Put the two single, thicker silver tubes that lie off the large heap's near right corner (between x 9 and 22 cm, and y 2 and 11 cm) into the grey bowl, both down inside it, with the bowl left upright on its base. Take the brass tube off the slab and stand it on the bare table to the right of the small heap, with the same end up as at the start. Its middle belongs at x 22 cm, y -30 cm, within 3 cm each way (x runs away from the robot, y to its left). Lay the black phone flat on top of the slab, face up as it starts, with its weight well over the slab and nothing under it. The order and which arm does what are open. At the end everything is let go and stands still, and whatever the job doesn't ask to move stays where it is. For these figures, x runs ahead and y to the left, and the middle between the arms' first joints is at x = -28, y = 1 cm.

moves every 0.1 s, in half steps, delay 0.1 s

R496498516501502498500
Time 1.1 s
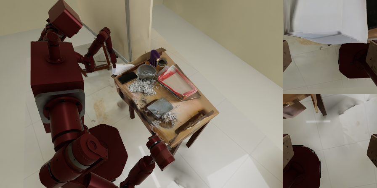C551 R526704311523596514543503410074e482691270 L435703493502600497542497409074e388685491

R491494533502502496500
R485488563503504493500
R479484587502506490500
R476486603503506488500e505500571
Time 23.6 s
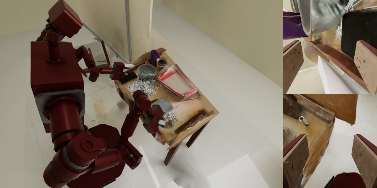C551 R527701344546586479459500409042e473689314 L468713484573546550462589473049e374676507

L498504499
hold
hold
L500514500
L500530500
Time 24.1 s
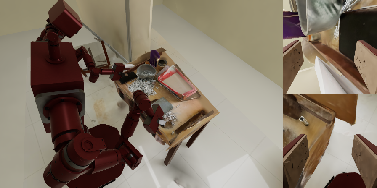C551 R527701344546586479459500409042e473689314 L467714484573547550462588473049e374677506

L501532503
L501528503
L500518500
L498512499
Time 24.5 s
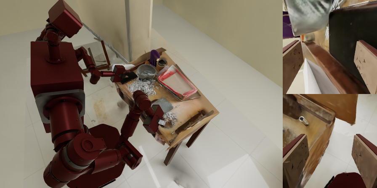C551 R527701344546586479459500409042e473689314 L467720484573547550462588473049e373678505

L498510499e487510490
L498510499e487510490
L487510490
L477506482
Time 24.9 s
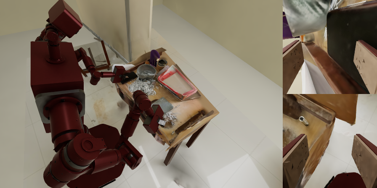C551 R527701344546586479459500409042e473689314 L467721483574545550463589474048e371679504

L469506476
L464506472
L462504471
L462504471
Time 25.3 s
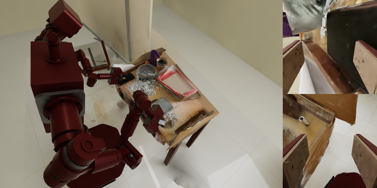C551 R527701344546586479459500409042e473689314 L460721478574545550463589474048e368682501

L460506470
L460506470e469518476
L466506473e469516476
L471506477
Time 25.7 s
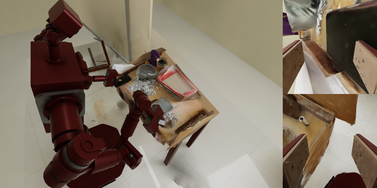C551 R527701344546586479459500409042e473689314 L453721472574545550464589474047e364684498

L483506489
L495506496
L498504499
L496504498
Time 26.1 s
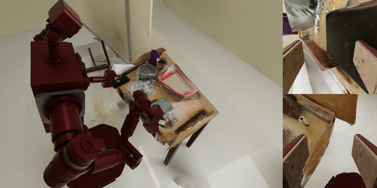C551 R527701344546586479459500409042e473689314 L451721471574545550463589474048e361685496

L497506497
L499506497
L498504499
L498504499
L498504499
L498504499
L498506499
L499504497
L499504497
L495490496
L493476495
L479480487502506494500
L465488475505512487500
L445494460508520482500e436492503
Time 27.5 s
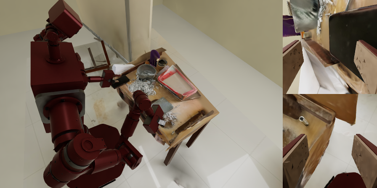C551 R527701344546586479459500409042e473689314 L446718467578542547465591476049e357685496

L430496449510526476500e426488506
L428502450510526476500
L435502453509524478500
L453522478510524476500
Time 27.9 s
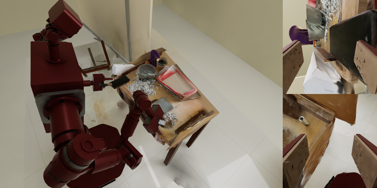C551 R527701344546586479459500409042e473689314 L432717456591523533480597488049e347682498

L468542499511526474500
L476548510511524479500
L484544513511522479500
L489532511509516484500
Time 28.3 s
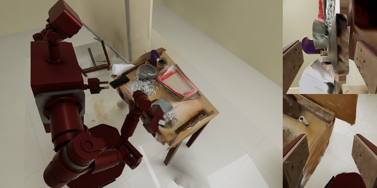C551 R527701344546586479459500409042e473689314 L426727457598504517496600497049e346681500

L493522506506512492500
L497510503502506496500
hold
hold
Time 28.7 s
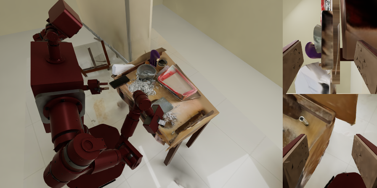C551 R527701344546586479459500409042e473689314 L425730458599500512500600500049e348681501

hold
L519498501500500500495
L538498503500500500495
L542498504501498498492
L540498504501498498493
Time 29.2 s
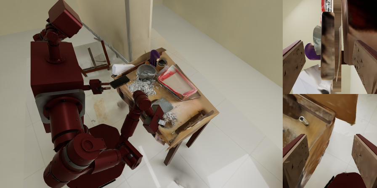C551 R527701344546586479459500409042e473689314 L431730458599500512500600499041e350681501

L535498504500500500493
L531498504500500500494
L516500502500500500464
L504500500500500500465
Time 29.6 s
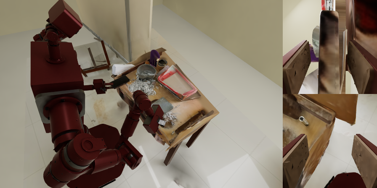C551 R527701344546586479459500409042e473689314 L437729459599500512500600499015e353682501

L500500500500500500485
L500500500500500500485
L500500500500500500485
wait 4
L500482500
L500466500
L506450496
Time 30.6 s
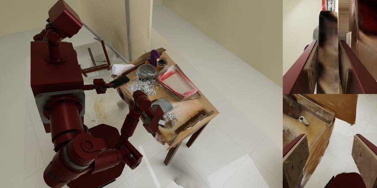C551 R527701344546586479459500409042e473689314 L437726458599500512500600499015e353681502

L510440491
L535458469500502500490
L555480447
L567490433500504500490
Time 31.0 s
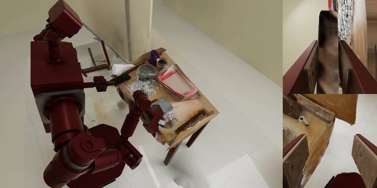C551 R527701344546586479459500409042e473689314 L444718452599501511500600500015e356681502

L572496426
L574496427498504499490
L574496427498506499490
L575494425
